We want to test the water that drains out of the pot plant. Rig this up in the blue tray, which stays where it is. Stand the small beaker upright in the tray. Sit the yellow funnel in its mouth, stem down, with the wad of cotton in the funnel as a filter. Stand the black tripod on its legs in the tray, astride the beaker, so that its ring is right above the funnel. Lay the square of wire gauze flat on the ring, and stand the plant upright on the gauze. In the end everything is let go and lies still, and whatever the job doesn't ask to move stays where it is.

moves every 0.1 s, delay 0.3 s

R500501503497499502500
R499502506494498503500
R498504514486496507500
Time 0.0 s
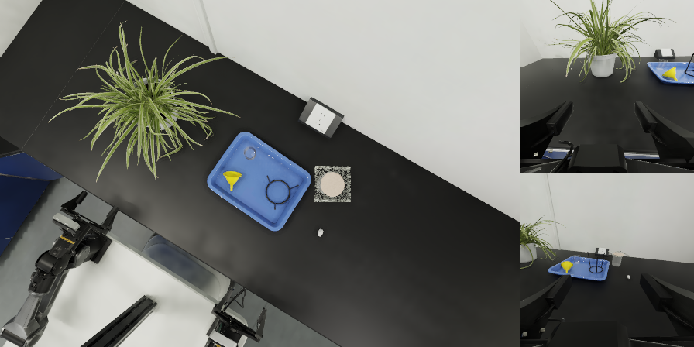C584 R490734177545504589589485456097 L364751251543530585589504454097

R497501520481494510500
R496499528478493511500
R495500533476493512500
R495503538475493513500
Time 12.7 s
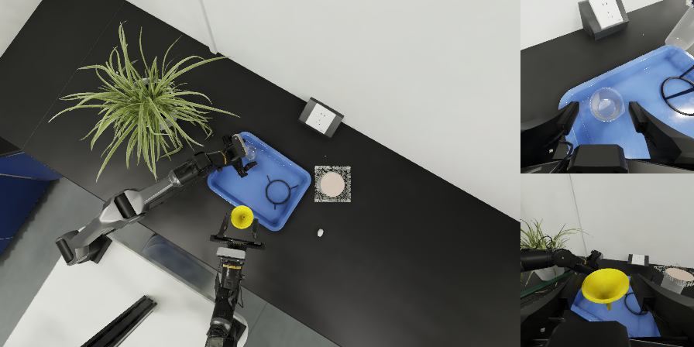C584 R484728239515510598599500485068 L488772297563572531544500410077

L502499499500500500490
L501499499500500500490
L501499499500500500490
L501499499500500499490
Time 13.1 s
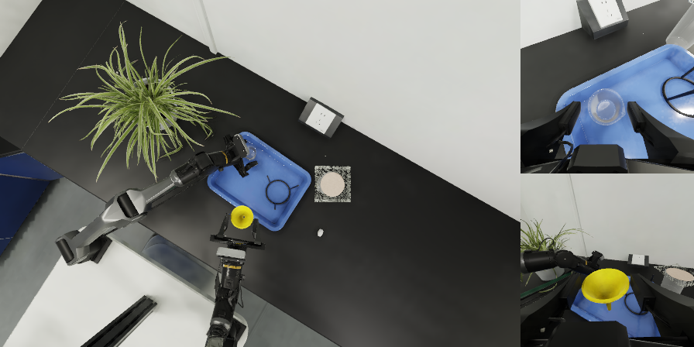C584 R484728239515510598599500485068 L489773297563572531544500410071

L501499499500500499490
L501499499500500500490
L501498499500500500490
L501498499500500499490
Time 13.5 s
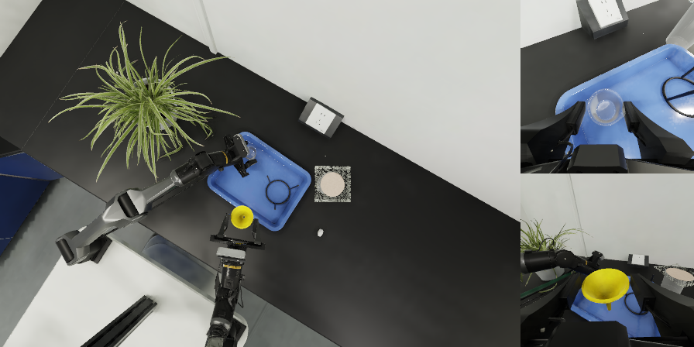C584 R484728239515510598599500485068 L489773297563572530544500410055

L500499500500500500490
L500499500500500500495
L500500500500500500495
L500500500500500500495
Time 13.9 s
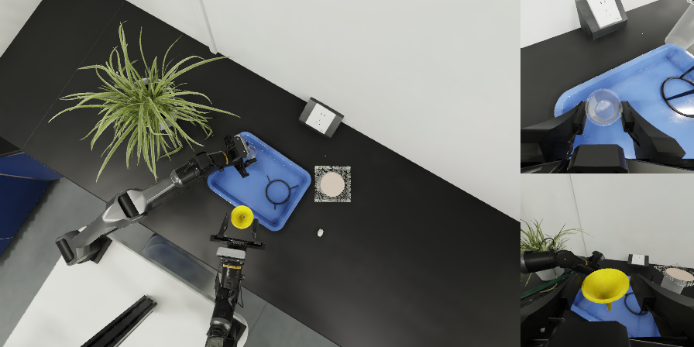C584 R484728239515510598599500485068 L489773297563572530543500410045

L500499500500500500505
L500500500
hold
L499495500
L499490500
L496483496
L494476492
L490478485
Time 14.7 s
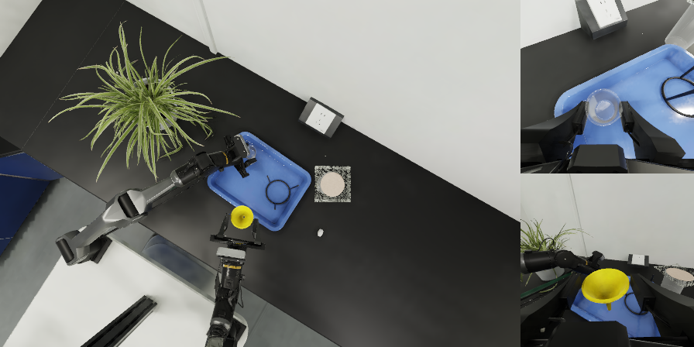C584 R484728239515510598599500485068 L489773297563572530543500410045

L488484479
L485493473
L484499472501499499500
L489500481
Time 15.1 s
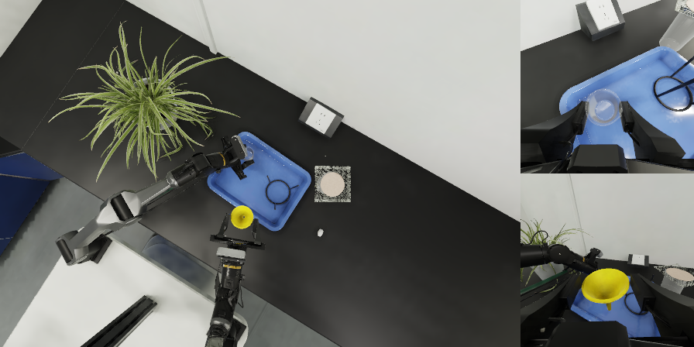C584 R484728239515510598599500485068 L486768294562573529543500410045

L490502484
L490505486
L490507487
L493509489
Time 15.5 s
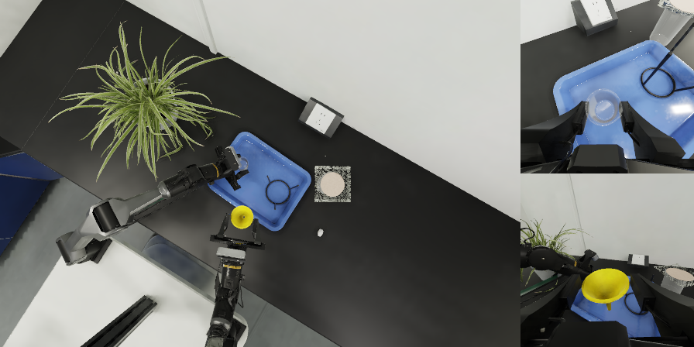C584 R484728239515510598599500485068 L482767285562573529544499410045

L496510493
L497510495
L497510497
L498510499
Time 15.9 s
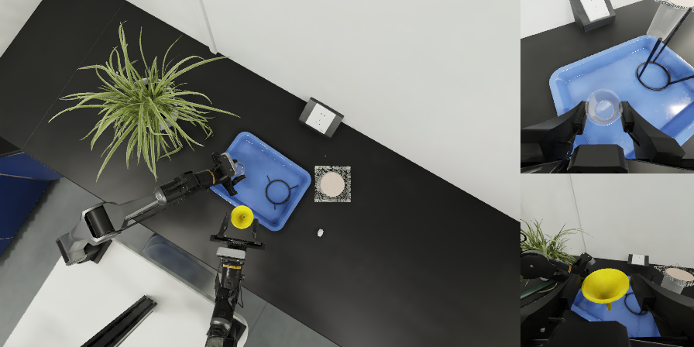C584 R484728239515510598599500485068 L479769280562572530544499410045

L499510500
L500509500
L500510500
L500511500
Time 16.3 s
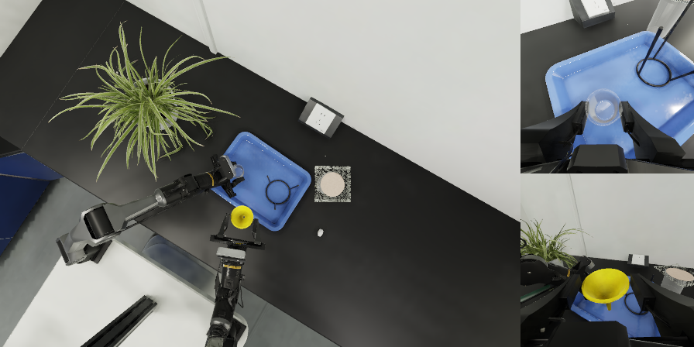C584 R484728239515510598599500485068 L478771279563572530544499410045

L499510500
L499511500
L499511500
L499510500
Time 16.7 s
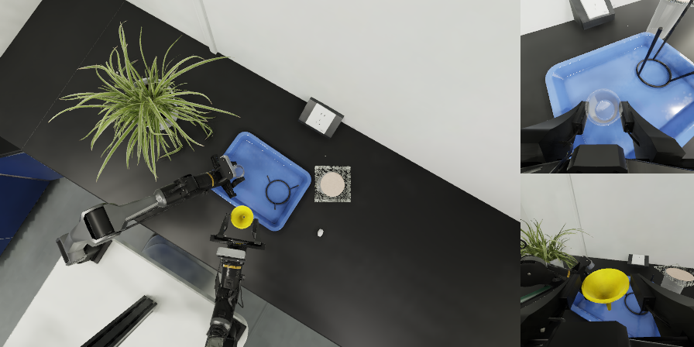C584 R484728239515510598599500485068 L478771279563571531544499410045

L499510500
L499510500
L499509500
L499508500
L499504500
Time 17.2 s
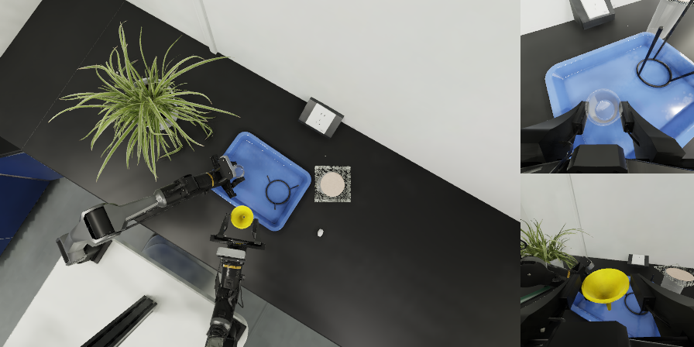C584 R484728239515510598599500485068 L478771279563571531544499410045

hold
hold
L499502500
hold
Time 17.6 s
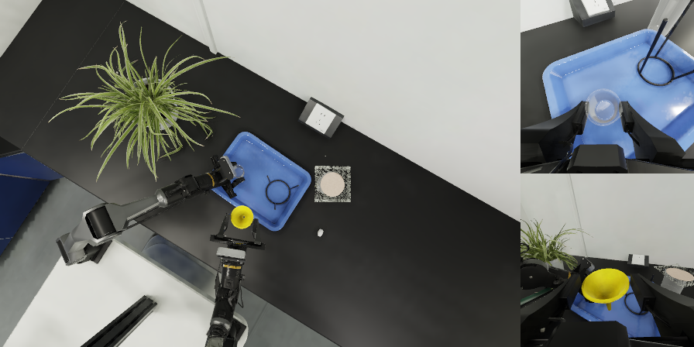C584 R484728239515510598599500485068 L478773279563571531544500410045

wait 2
L500501500500499500519
L499501500500499500519
L500501500500499500511
hold
L502498500
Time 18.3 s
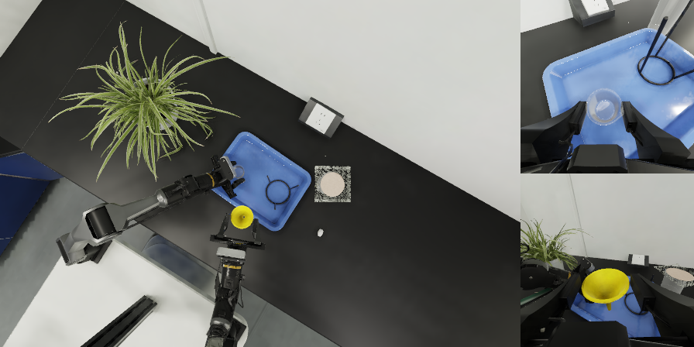C584 R484728239515510598599500485068 L478773279563571531544500410057

L502497500
L501497500
L501497500
L501498501
